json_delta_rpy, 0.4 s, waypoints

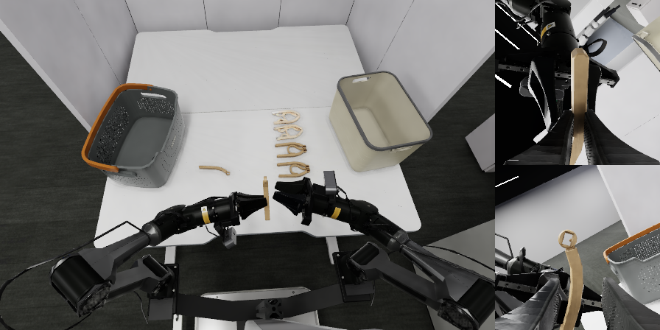R 151 -53 355, 32 94 12, 85 -23 -47, 34. L 135 -7 328, 12 -99 10, 70 1 -71, 9. Camera -117 46 993, 48 -3 -88, -6 -100 0

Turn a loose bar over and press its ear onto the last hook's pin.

{"right": {"position": {"x": 0.4, "y": 1.7, "z": 1.8}, "rotation": {"roll": 0.0, "pitch": -0.4, "yaw": 2.6}, "grip": 0.33}, "left": {"position": {"x": 0.3, "y": 0.0, "z": 0.5}, "rotation": {"roll": -0.2, "pitch": 0.1, "yaw": 0.1}, "grip": 0.00}}
